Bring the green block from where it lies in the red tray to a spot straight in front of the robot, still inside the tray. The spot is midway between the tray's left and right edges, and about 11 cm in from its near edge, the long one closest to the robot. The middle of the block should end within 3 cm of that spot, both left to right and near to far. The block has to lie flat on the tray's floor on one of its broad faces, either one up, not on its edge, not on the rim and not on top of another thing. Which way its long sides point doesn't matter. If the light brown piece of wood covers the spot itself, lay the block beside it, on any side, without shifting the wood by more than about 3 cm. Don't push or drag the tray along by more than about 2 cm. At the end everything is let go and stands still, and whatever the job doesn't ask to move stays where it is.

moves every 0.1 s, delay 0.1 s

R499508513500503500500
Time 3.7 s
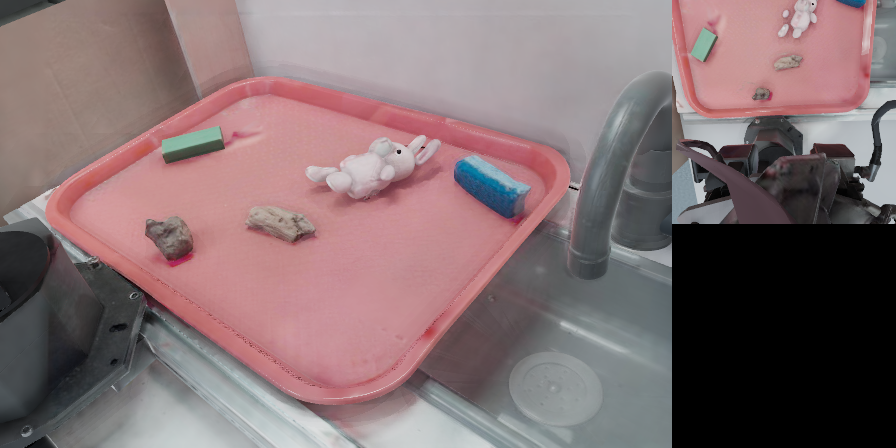C538 R458519332505600504428501570045

R497516526500504501500
R496515524499500501500
R497518525497500502500
R497520529498502501500
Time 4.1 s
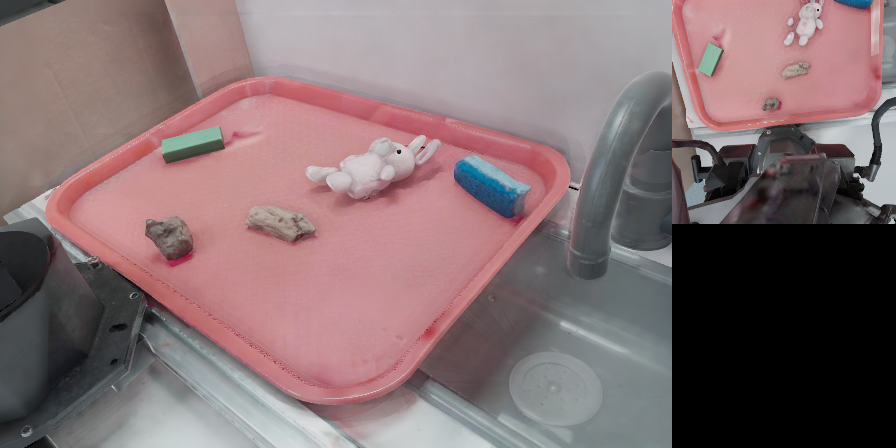C538 R458522339506600505435500576045

R495523532498501501500
R496516520
R496516520498500502500
R496519527499503501500
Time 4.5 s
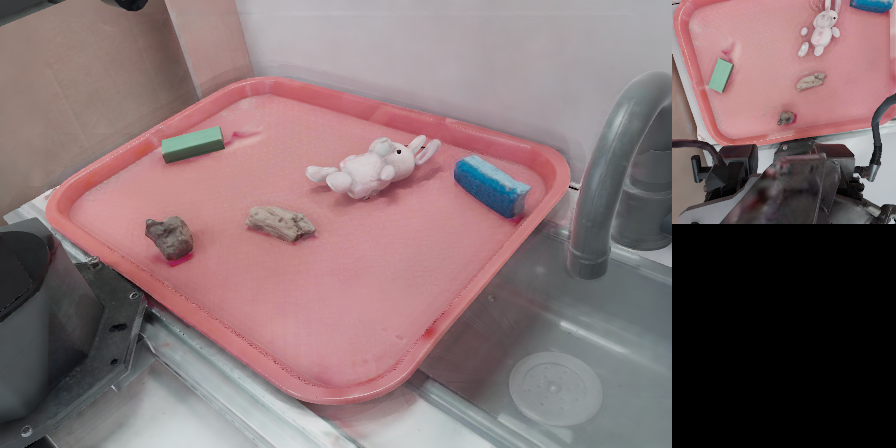C538 R458529351505600505440499580045

R495523532498502501500
R495516520
R495516520498500501500
R496519527499503501500
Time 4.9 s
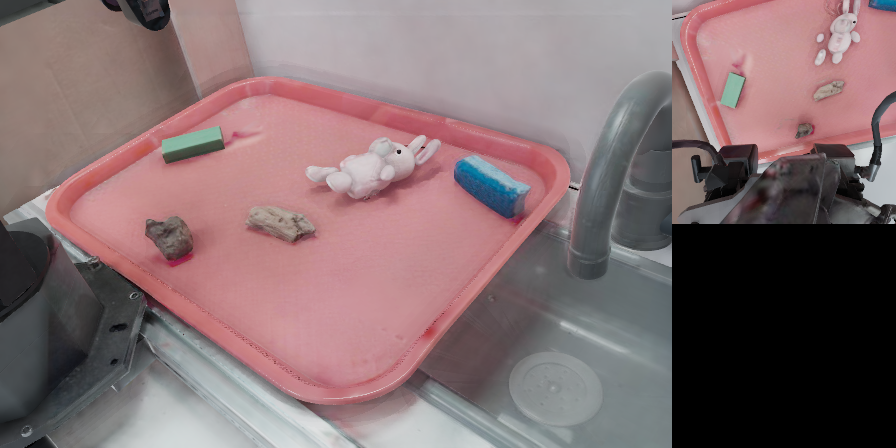C538 R457535360504600504445499584045

R496519527498502501500
R496519527498503501500
R496520531500505500500
R496515521
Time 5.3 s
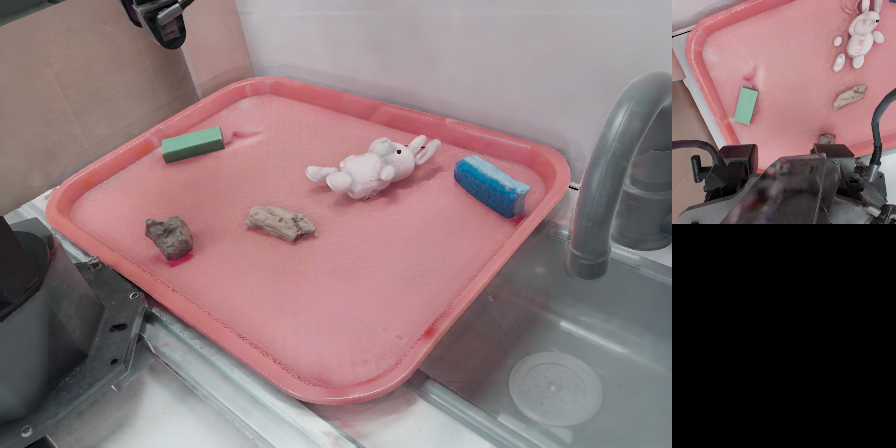C538 R457543371503600502453500588045

R495514516499502501500
R496516520499505501500
R496520522499506501500
R495520519499506501500
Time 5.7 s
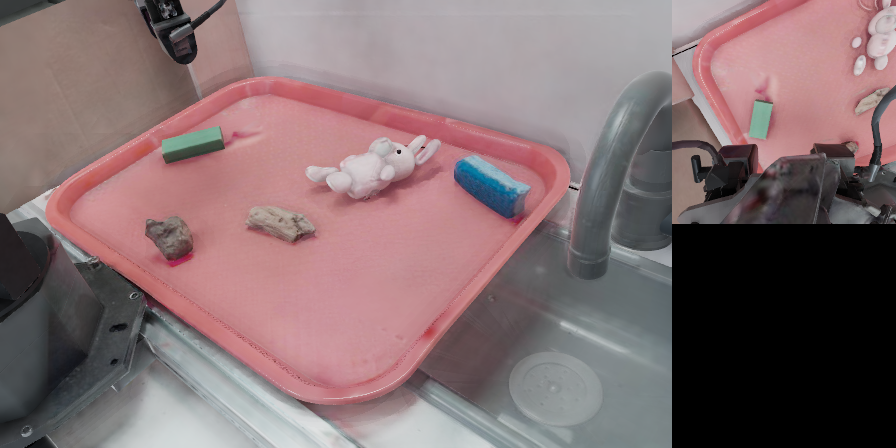C538 R456549378502600500460501592045

R495520515500505501500
R495520513500505501500
R495521510499506501500
R495523507499506501500
